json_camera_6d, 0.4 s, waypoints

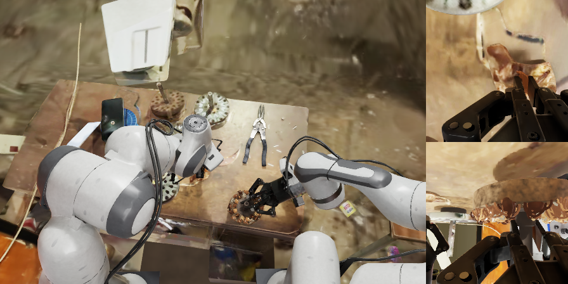R 112 218 1115, -83 45 34, 29 86 -42, 23. L -43 102 1228, 2 46 89, 3 -89 45, 12. Camera 1170, -2 -45 -89
{"right": {"position": [0.112, 0.218, 1.115], "rotation": [0.479, 0.254, 0.840, 0.290, 0.857, -0.425], "gripper": 0.023}, "left": {"position": [-0.043, 0.102, 1.228], "rotation": [-0.999, -0.020, 0.027, 0.030, -0.890, 0.455], "gripper": 0.012}}

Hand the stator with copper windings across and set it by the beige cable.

{"right": {"position": [0.107, 0.212, 1.097], "rotation": [0.446, 0.279, 0.851, 0.306, 0.845, -0.437], "gripper": 0.000}, "left": {"position": [-0.046, 0.102, 1.229], "rotation": [-0.999, -0.025, 0.035, 0.039, -0.889, 0.455], "gripper": 0.000}}
